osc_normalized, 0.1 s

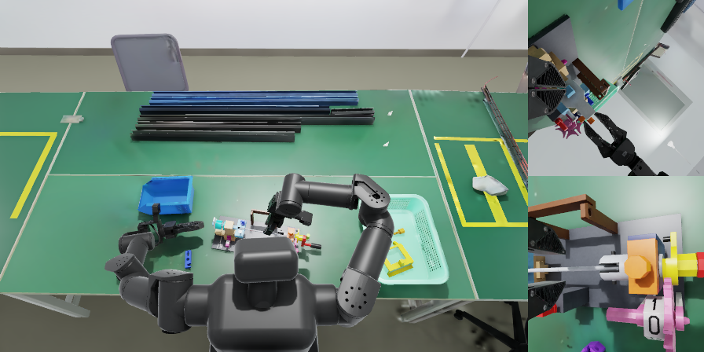R 366 -11 147, 4 26 -96, -98 19 2, 32. L 403 279 100, 18 -98 1, -69 -11 71, 3. Camera -161 -12 1384, 54 1 -84, 1 -100 -1

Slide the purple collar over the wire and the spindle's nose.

[-0.043, 0.014, 0.001, -0.025, 0.030, -0.084, -0.13, 0.000, 0.000, 0.000, 0.000, 0.000, 0.000, 0.95]
